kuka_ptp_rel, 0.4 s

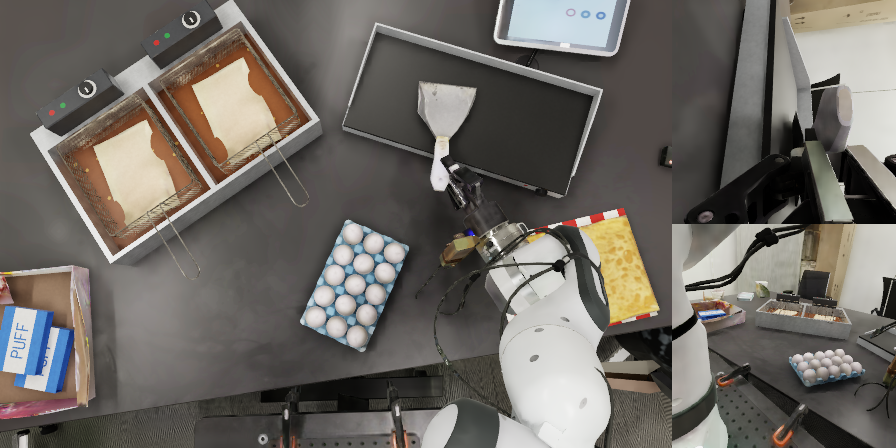R joints -35 52 4 -102 111 112 -60, 703 -177 93, 86 50 -13, 18 -5 98, 14. Camera 451 -1 1072, 13 5 -99, 1 -100 -5

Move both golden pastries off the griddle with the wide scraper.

PTP_REL {A1 0.34, A2 -0.01, A3 -0.17, A4 0.15, A5 -0.25, A6 0.79, A7 0.49}
GRIP(30.2)
